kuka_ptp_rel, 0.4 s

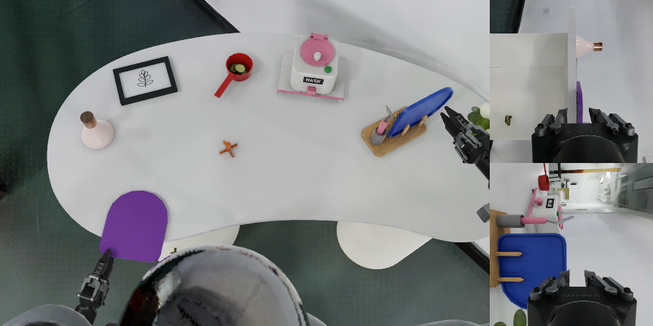R joints 12 15 -102 74 -18 24 56, 542 -441 179, 85 53 -6, 6 2 100, 24. L joints 105 -38 13 -81 -139 -15 75, 237 303 2, 97 -25 -1, 1 0 100, 36. Camera 2 -20 1143, 39 2 -92, 4 -100 0

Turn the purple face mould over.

R: PTP_REL {A1 2.86, A2 -1.32, A3 0.49, A4 3.25, A5 0.58, A6 -0.42, A7 -6.01}
R: GRIP(24.4)
L: PTP_REL {A1 -0.27, A2 -0.11, A3 -0.44, A4 -0.24, A5 0.25, A6 0.09, A7 -0.87}
L: GRIP(36.3)
